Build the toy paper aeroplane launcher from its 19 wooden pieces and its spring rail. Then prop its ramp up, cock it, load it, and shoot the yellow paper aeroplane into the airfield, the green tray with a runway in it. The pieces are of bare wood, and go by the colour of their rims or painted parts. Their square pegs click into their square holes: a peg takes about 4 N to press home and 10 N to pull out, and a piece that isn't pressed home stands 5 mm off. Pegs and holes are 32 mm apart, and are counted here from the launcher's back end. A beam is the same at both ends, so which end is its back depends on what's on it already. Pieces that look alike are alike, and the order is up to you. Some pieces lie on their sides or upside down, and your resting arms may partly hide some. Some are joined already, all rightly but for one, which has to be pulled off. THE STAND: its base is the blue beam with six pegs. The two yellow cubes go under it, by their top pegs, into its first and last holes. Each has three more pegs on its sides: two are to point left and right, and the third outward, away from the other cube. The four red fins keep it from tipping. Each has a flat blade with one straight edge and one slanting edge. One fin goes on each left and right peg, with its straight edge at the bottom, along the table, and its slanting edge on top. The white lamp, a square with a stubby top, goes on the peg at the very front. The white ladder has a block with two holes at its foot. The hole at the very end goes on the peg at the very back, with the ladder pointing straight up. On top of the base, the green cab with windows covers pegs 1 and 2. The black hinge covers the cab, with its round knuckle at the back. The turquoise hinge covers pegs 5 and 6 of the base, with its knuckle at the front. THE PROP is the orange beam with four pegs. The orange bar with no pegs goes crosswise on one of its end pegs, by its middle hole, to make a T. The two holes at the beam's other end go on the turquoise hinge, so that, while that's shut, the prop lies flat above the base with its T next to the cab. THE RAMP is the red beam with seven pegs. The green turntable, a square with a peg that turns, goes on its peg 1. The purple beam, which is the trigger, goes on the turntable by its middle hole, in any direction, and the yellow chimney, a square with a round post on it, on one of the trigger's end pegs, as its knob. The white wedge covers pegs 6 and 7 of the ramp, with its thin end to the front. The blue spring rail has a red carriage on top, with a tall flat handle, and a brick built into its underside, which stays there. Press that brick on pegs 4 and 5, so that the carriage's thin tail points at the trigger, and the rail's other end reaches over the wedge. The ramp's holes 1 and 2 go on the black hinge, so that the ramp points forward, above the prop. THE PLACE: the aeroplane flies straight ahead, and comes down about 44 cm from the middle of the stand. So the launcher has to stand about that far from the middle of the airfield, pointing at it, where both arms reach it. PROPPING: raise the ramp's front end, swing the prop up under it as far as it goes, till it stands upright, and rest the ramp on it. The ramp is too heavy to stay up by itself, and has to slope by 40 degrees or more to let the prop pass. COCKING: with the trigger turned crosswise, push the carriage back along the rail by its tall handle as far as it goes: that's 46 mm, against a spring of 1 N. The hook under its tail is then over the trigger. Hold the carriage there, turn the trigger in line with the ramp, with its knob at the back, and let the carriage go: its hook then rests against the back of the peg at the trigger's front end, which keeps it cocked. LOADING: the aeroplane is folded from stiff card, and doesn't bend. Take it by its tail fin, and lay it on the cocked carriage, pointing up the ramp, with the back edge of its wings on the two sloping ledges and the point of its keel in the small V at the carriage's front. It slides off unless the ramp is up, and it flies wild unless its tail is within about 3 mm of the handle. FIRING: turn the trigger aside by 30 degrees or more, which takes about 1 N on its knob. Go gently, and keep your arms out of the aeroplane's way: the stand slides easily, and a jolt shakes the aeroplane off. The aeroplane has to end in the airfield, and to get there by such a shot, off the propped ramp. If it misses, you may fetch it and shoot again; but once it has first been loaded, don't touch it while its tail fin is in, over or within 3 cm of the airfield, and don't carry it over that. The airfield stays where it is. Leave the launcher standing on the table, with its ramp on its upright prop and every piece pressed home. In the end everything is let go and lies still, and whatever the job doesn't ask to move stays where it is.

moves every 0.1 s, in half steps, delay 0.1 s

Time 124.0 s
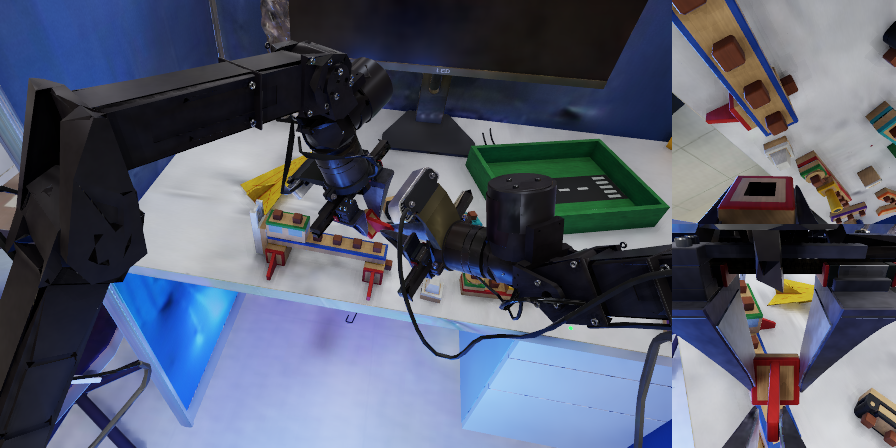C544 R518603350431538561557475579013 L514607354536593503557475579031

R488500512
R488498512
R490498511
R495496507502502500486
R497496504502502500486
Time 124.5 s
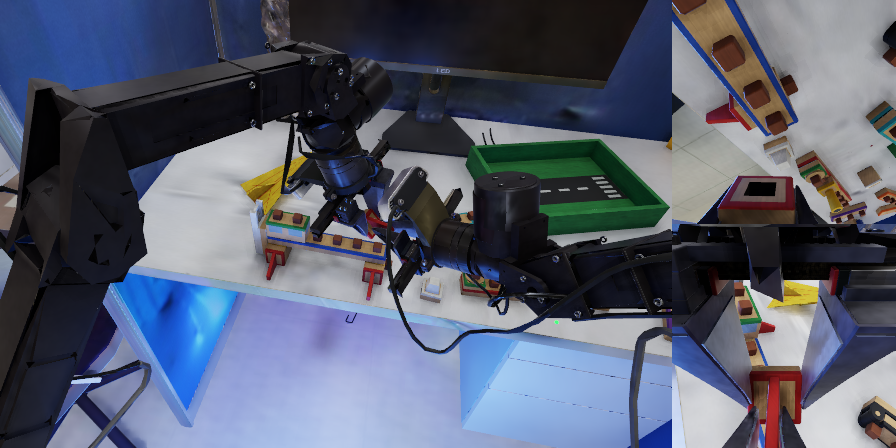C544 R516604352431538562557475578009 L514607354536593503557476579031

R498496502502498500495
R498496502502498500495
R498496502502498500495
R498496502
R498496500
R498496500
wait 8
L502500500500500498523
L502500500500500498523
L500500500500500500519
R506506503 L494500499
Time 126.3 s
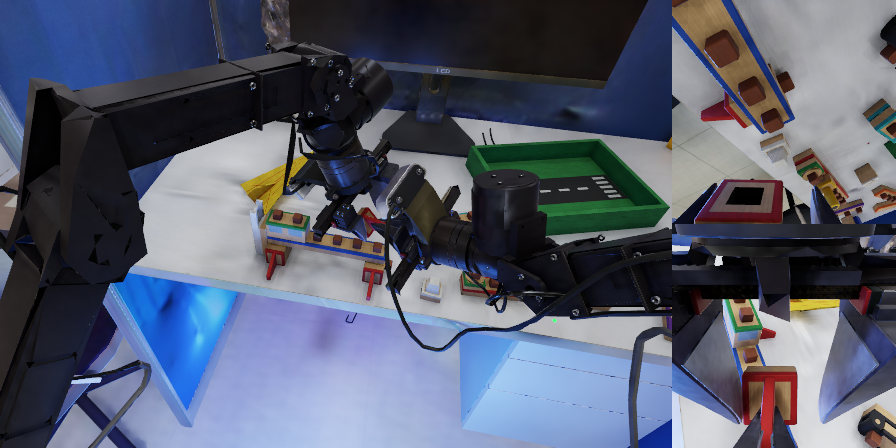C544 R515603352430536561556475579005 L515607354537593504556474579051

R508506503 L492500499
R506506503 L494502499
R506506503 L496502499
R504506501 L490476498
R502506498 L484450498
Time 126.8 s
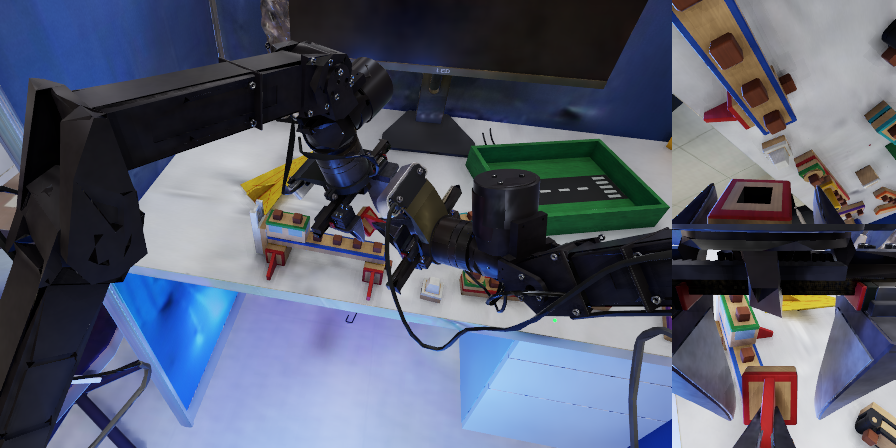C544 R515603352430536562557474578005 L515606354536593503556475579053

R500504498 L467436501500500498500
L453438503
L449436504499500496500
L467460503
L466502509495510493500
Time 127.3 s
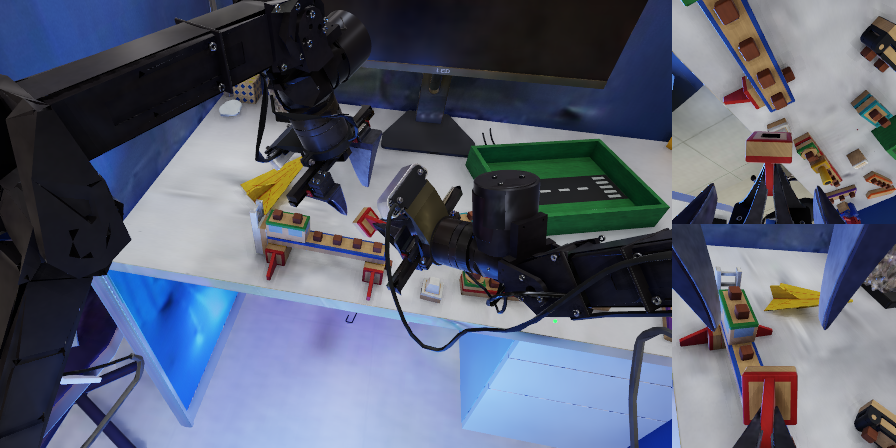C544 R515603352431537562557474578005 L507593355537593504555475580053

L459532518494520489500
L462534520496522487500
R524500504498502500495 L479514517522554491500
R545500507498504498495 L499502504543592495500
R563498512496508497495 L511498496547604495500
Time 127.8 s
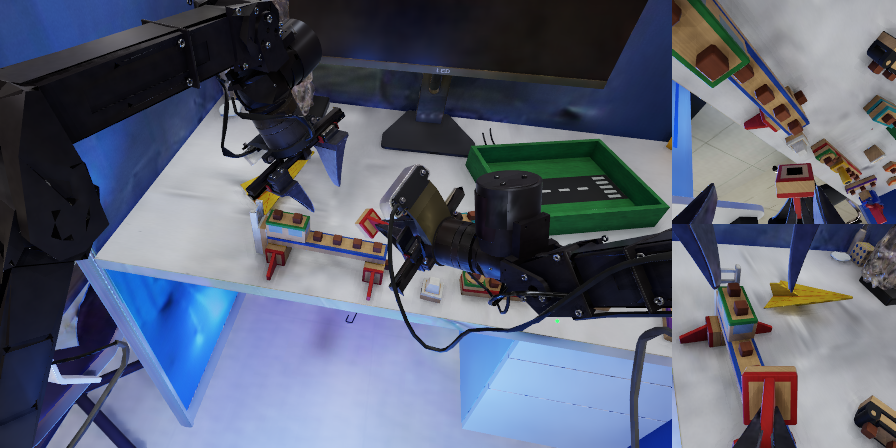C544 R518603352432538563558475578005 L498597359542591498571469563053

R569498515496508497495 L506500499545596495500
R563498514496508497495 L502502500537582496500
R563496512495508495495 L502502500537578496500
R567494512493510495495 L502502500539580496500
R567492514492510497495 L502500500537578498500
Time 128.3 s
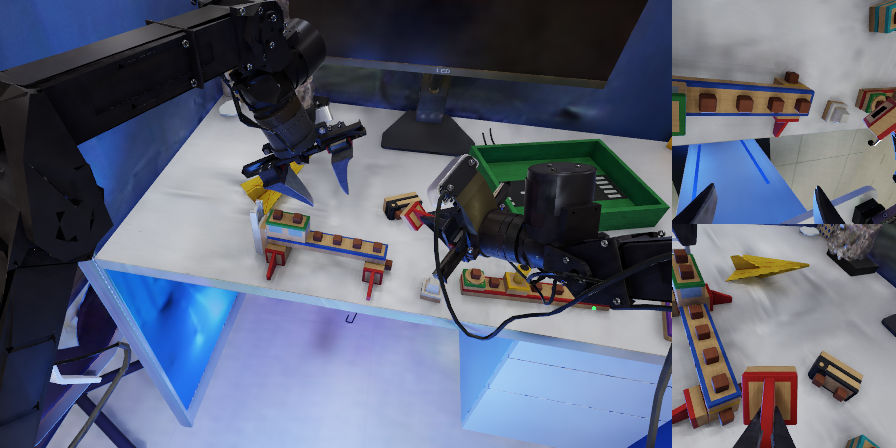C544 R534603356439542568564476573005 L499597358542591497590458492053

R567490510492512497495 L502496502543586497500
R568488506492514497495 L502498500547594497500
R552488504494510497495 L502502500537576498500
R522490501492506499495 L504498503541584496500
R500490500492506499495 L504498503549602495500
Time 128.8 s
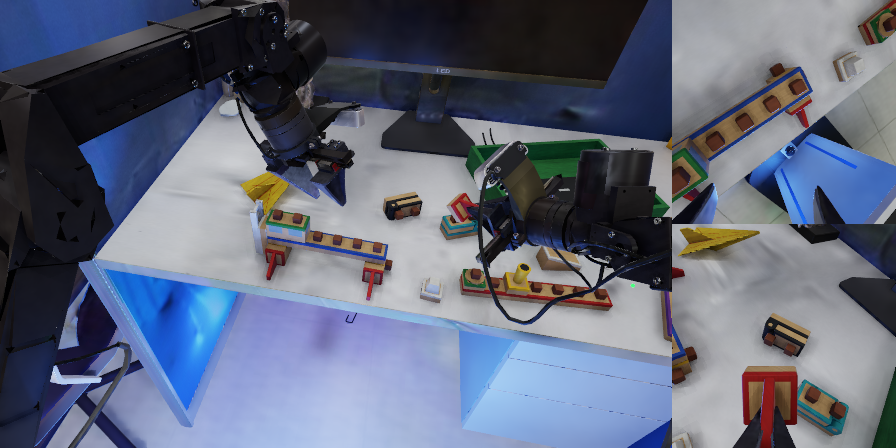C544 R550601359449548572572478566005 L499597358542591497563468429053

R496490501496504499495 L502498500557616495500
R500494502 L502500500557618495500
R500496500 L496526510538586490500
R500496502 L491550517516552486500
R500496502 L493552517504528486500
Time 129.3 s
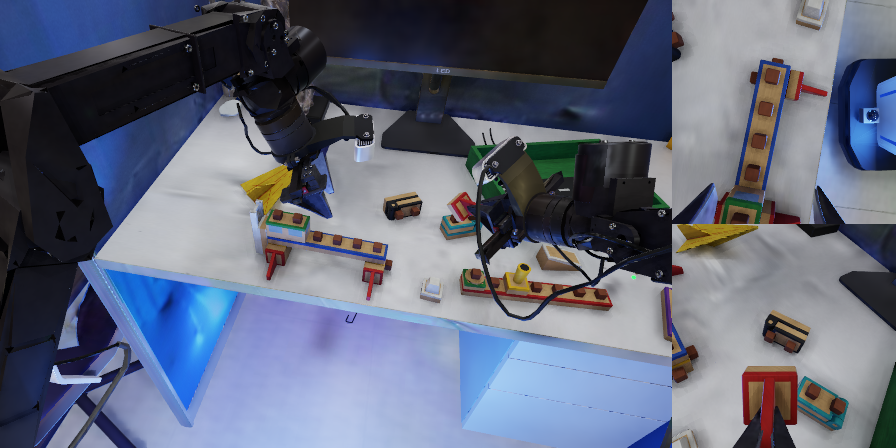C544 R550601359451550571573479565005 L499600358543590495493497400053

R500496502 L506548513502516488500
L521540507502512490500
L530536501501512492500
L524532500501510494500
L518524501499506494500
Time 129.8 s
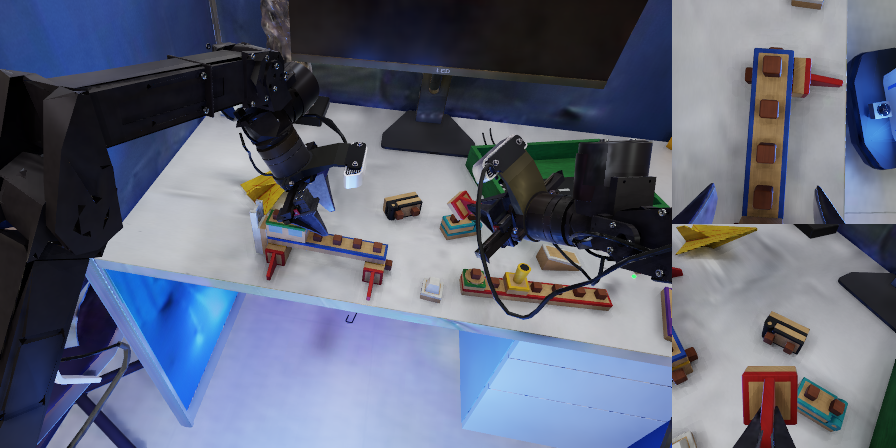C544 R550600359451550571573479565005 L499611361546588491482499402053

L516518500499504494500
L515516496499504494500
L517514497501504496500
L517514497
L514514498
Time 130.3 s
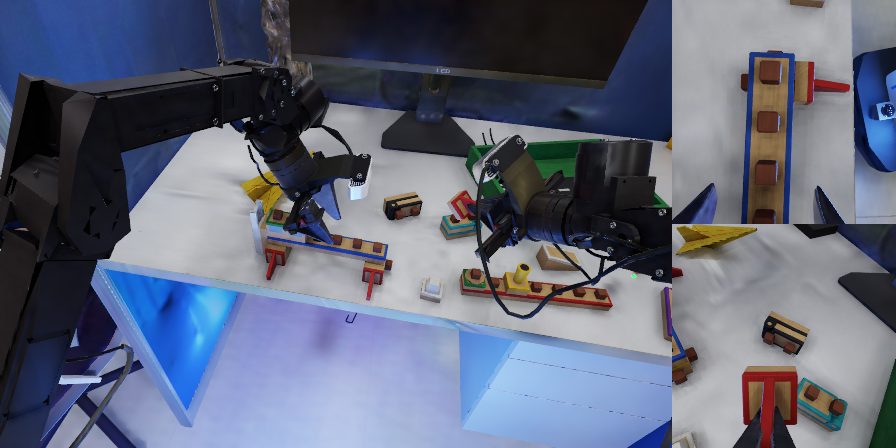C544 R550600359451550571573479565005 L501616361547588490480500402053

L510516500499502496500
L508510499
L506506499
L506502499
L506502499
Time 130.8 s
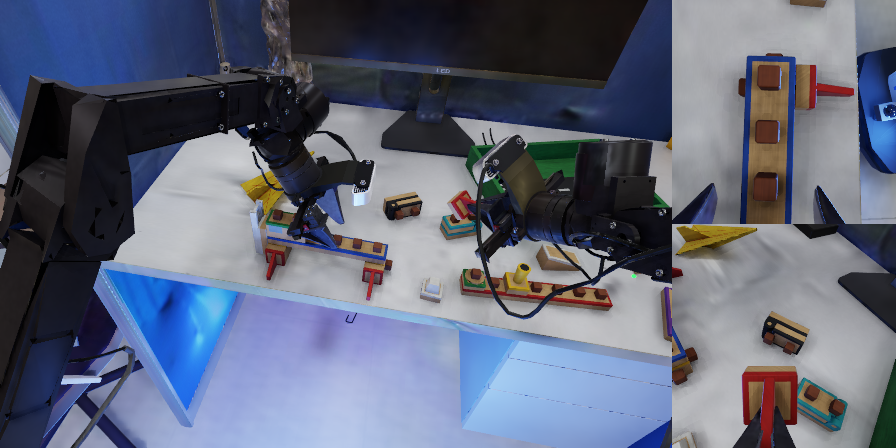C544 R550600359451550571573479565005 L502618361547588490479501402053

L507500497
L506500499
L504500499
hold
hold
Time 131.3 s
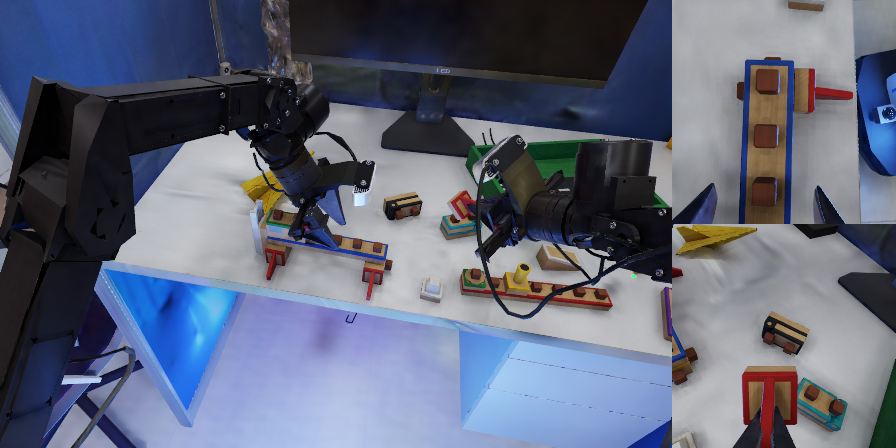C544 R550600359451550571573479565005 L503618360548587490479500402053

hold
hold
L509512497
L513522496
L515526496
L510516498
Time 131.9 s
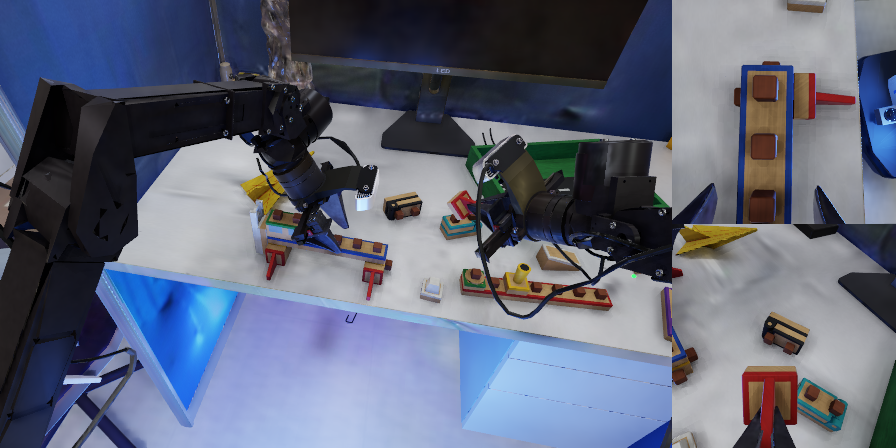C544 R550600359451550571573479565005 L504620360549587489478500402053

L508512499
L508512499
L508516499
L507516497
L506516499
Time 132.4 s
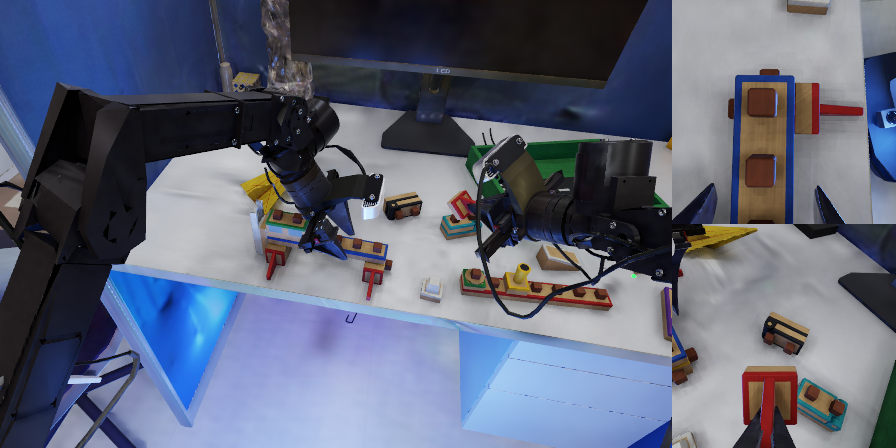C544 R550600359451550571573479565005 L507623360549586489478501403053

L506512499
L502508500500500502460
L500504500500500502460
L498502500500500502461
L498500500500500502469
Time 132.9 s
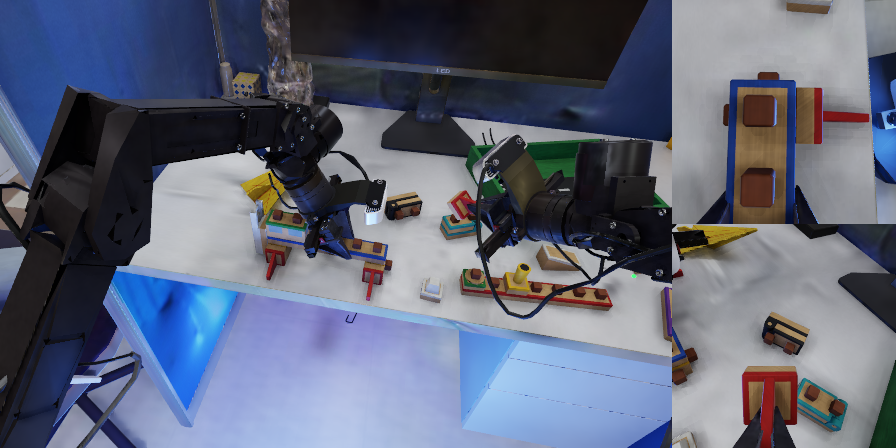C544 R550600359451550571573479565005 L508625359549586489478500403031

L498500500500498502469
L498500500500498502469
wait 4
L500498502508506499490
L502494502515514496490
L502488502523522495490
L503484505528526492490
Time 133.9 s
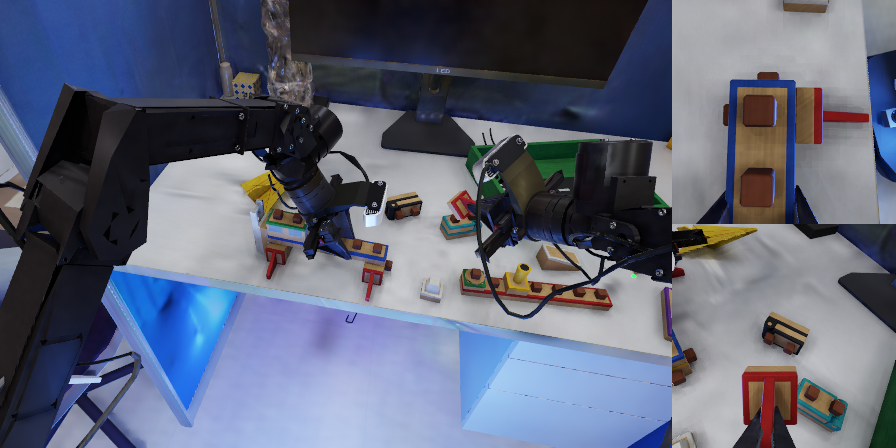C544 R550600359451550571573479565005 L508625359549586490474504403031

R494500501497492495495 L503482509530528490490
R486502502495486491495 L502482510530528488490
R476508496490474486495 L502482510532528487490
R469514493488466484495 L502480512533528485490
R465512489488462484495 L502480512533528485490
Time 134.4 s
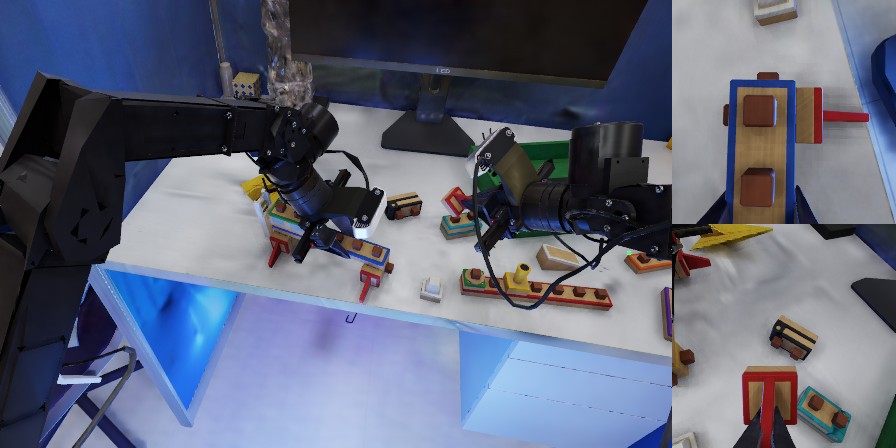C544 R547599360446555564565478573005 L508622358554584495457522412031

R466510485488460484495 L502480512531528483490
R467508481488458484495 L500482512531528481490
R467508479488456486495 L498482512531528481490
R466510474487456490495 L498482512531528481490
R466510470489456494495 L498482512531528481490
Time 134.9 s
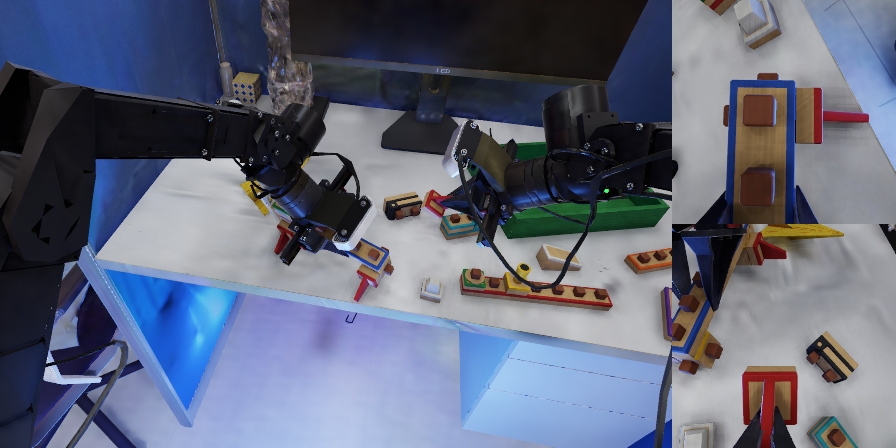C544 R539599359436565542537478590005 L508620357563578498445542428031

R466510468488456496495 L498484512530528478490
R466510468490454498495 L498486510530528478490
R467510467490454502495 L496486510528526476490
R467512465489454504495 L495488509528526476490
R467512465491456509495 L495488507528526476490
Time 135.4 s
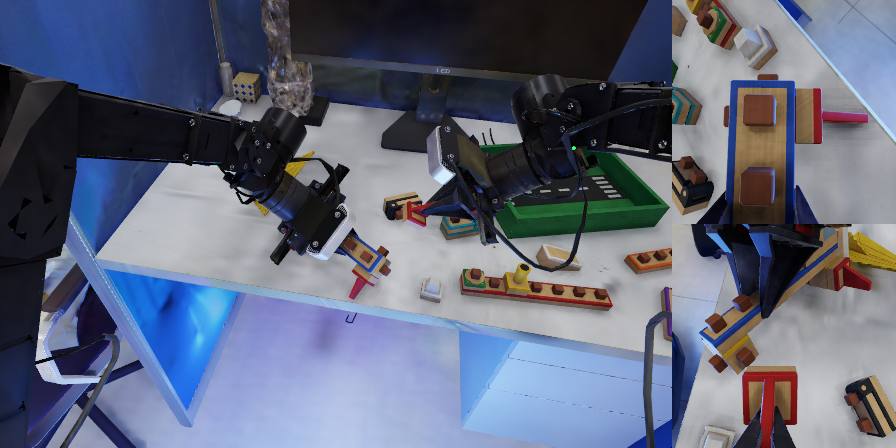C544 R532600355428568514504483598005 L507617356574567495441561447031

R465510464490456511495 L495490505528526476490
R465510466492458513495 L493492505526526476490
R467510467492464515495 L493494503524526477490
R478508472492476511495 L495496503517518482490
R485510479495488507495 L497498504514514488490
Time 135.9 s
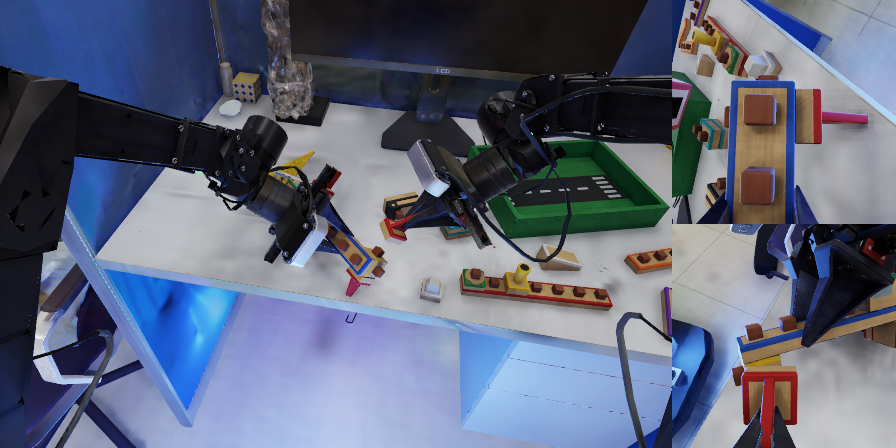C544 R524603351423562489476486596005 L506616355583554489445576466031

R488512484495494503495 L497498504512512490490
R488514486495496503495 L497498504512510490490
R490516488 L497498504512508490490
R490516488 L497500504510508489490
R490516488 L497500504510510489490
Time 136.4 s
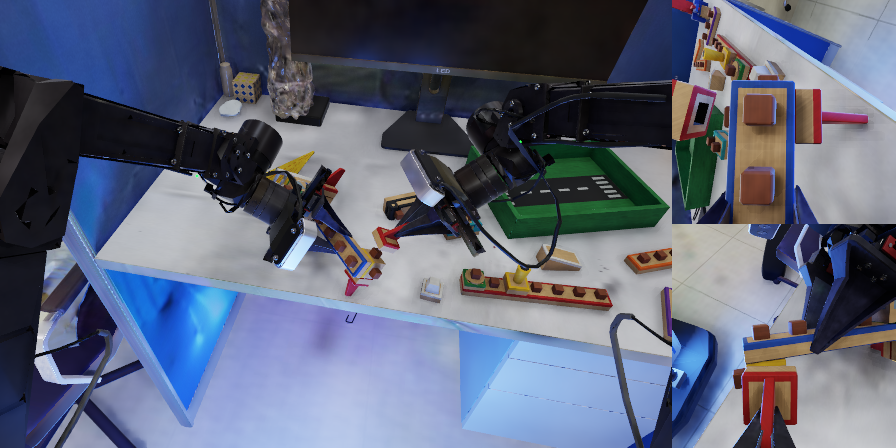C544 R522606349422561486472485595005 L505616355586549485449582473031

R494510489494500501495 L497500506507506493490
R496504489494500501495 L495500503509508491490
R498502490494500501495 L494500501510512487490
R498502490494500501495 L496500501510510489490
R498502490 L498502502507506495490
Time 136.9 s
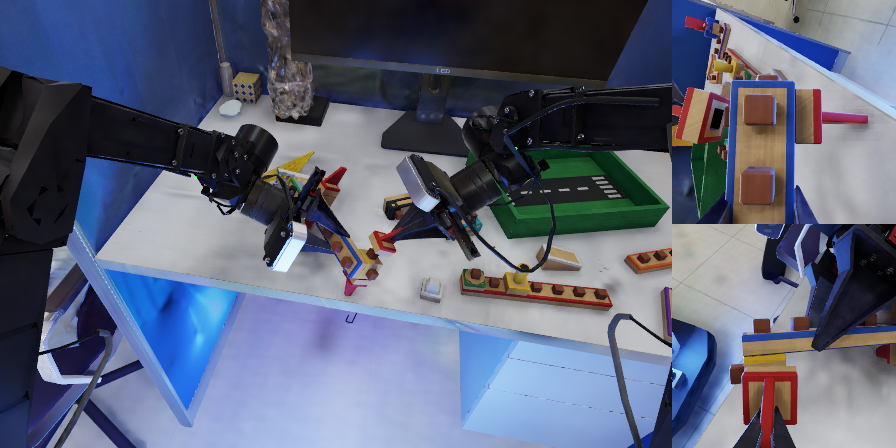C544 R521607349422561486472485595005 L505615354588544481453586479031

R498502490 L497502506504502499490
R499500492 L497502506
R501500494 L497502506
L497502504
L499502504
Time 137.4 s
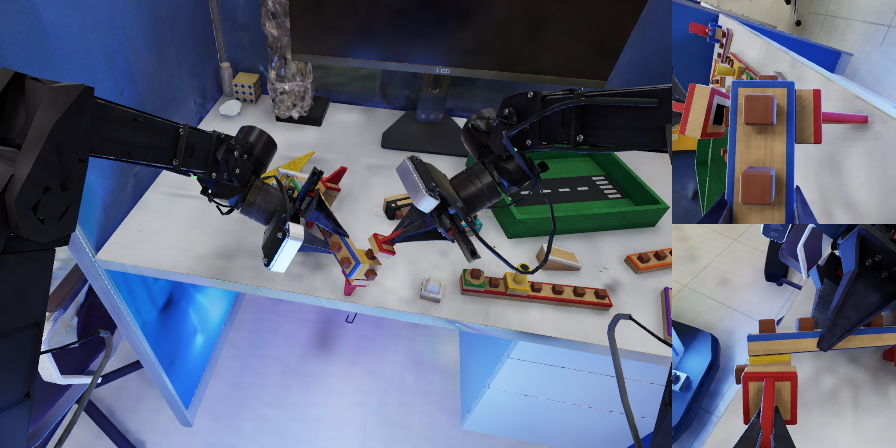C544 R521607348422560485472487595005 L504615354588543480454586480031

L499502504
L499502504
L499502504
L499502504
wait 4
R498506498500494500495
R497510495500490502495 L500502502
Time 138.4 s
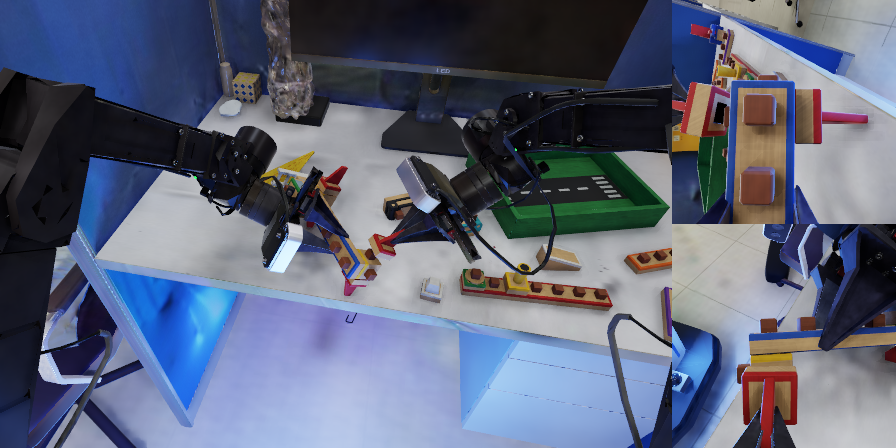C544 R521607348422560484472488595005 L504615354589542480454587481031

R494508499500492502495
R490500502
R487496504504498501495 L502502500
R483496505506498503495
R478492509508496503495 L502502498
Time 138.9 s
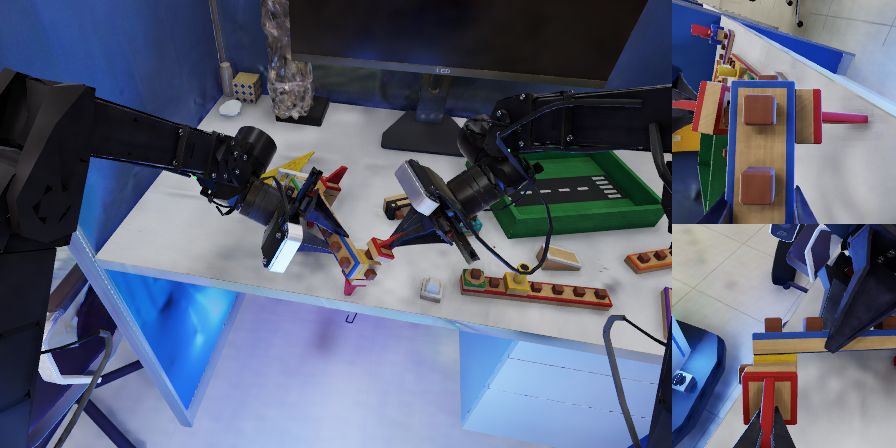C544 R521609347422559481469489594005 L504615354589542480455587481031

R474488512509496505495 L504500499502502500490
R476490514506496501495 L504500499
R475488516504494499495 L505500495
R476488512504494501495 L505500491
R481492507503494494495 L506502489
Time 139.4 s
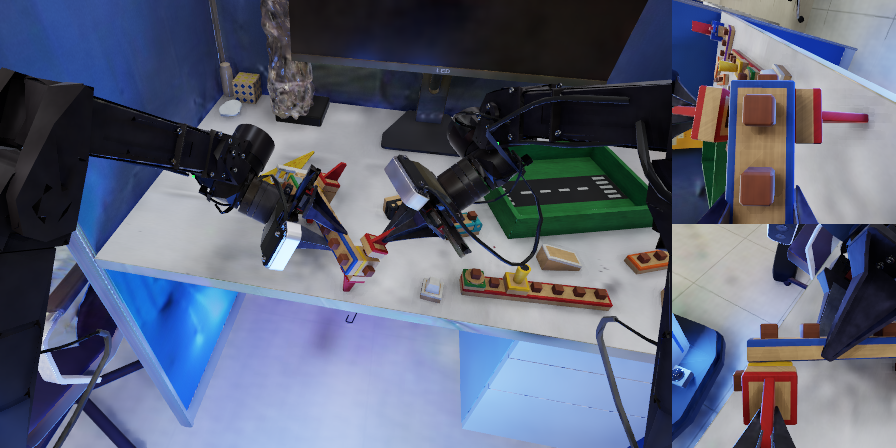C544 R518608349424562480466489594005 L504615356589542482455588483031

R483494505500492486495 L505502491
R488498500498492484495 L504502490
R495500495498494488495 L504502490
R499502492496494489495 L504502490
R502504488494496487495 L503502492
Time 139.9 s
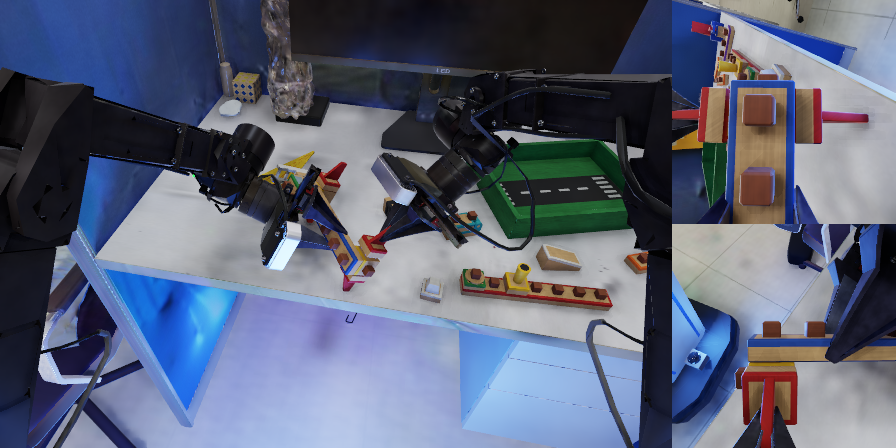C544 R518608350432569475462496592005 L504615356589542482455588483031

R504504488496496489495 L501504492496500501490
R503506492497498491495 L499504494
R503506492497498493495 L499504496
R503506492497498493495 L499504496
R503506492497498493495 L499502496
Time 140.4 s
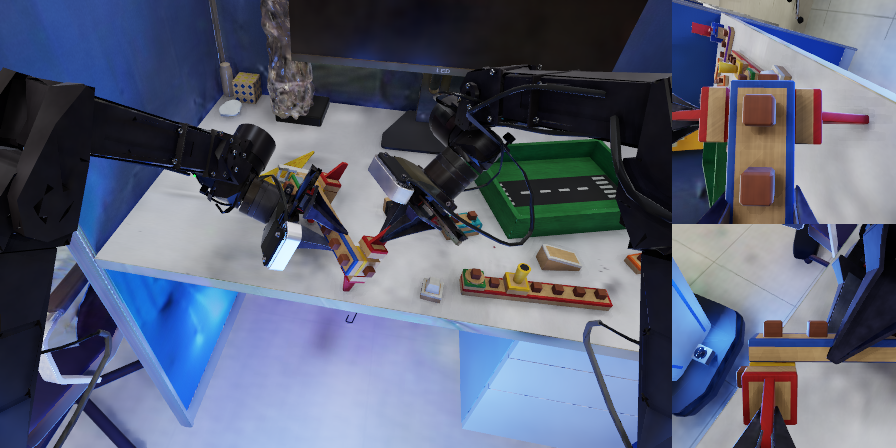C544 R518608349434571473461498592005 L504615356589542481455588484031

R503506492499498494495 L499502496
R503506492499498494495 L499504496
R503506492 L499502496
R503506492 L499502496
R505506495 L499502496
